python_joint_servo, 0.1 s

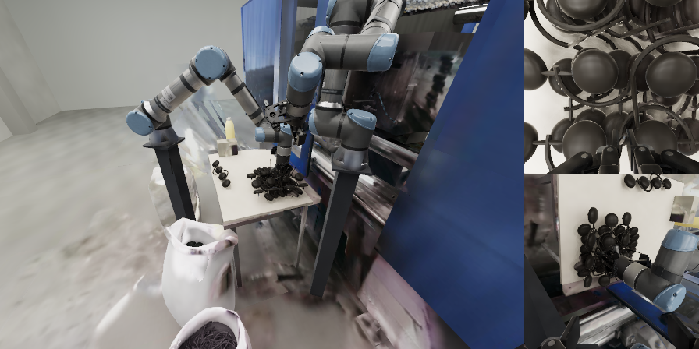R joints 75 -82 -120 -106 73 46, -164 -236 474, 64 14 -76, 60 52 61, 88. L joints -163 -146 -89 -37 89 254, 68 -173 106, -2 4 -100, 55 -84 -4, 12. Camera -892 -316 745, 82 22 -53, 26 -97 0
right.servo_j([1.312, -1.424, -2.095, -1.847, 1.267, 0.811])
right.gripper.move(0.088)
left.servo_j([-2.839, -2.548, -1.560, -0.646, 1.556, 4.429])
left.gripper.move(0.012)

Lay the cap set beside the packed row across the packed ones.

left.servo_j([-2.840, -2.549, -1.559, -0.645, 1.558, 4.427])
left.gripper.move(0.022)
